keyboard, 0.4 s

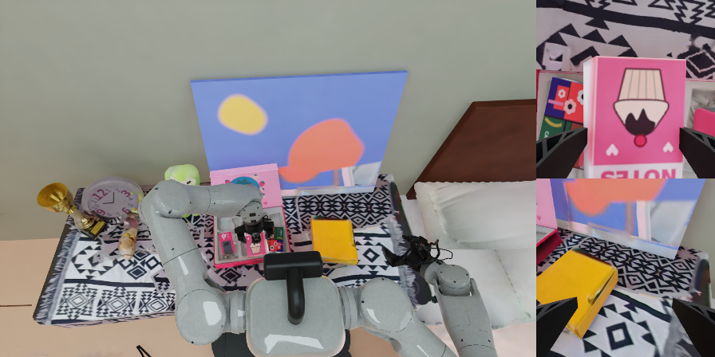R 439 1083 406, -34 57 75, 90 -1 43, 89. L -73 1169 462, 3 99 -13, -98 0 -19, 85. Camera 1303, -2 84 54, 100 2 0

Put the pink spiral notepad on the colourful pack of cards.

R> x1 L> d41 f26 w21 e10 x13
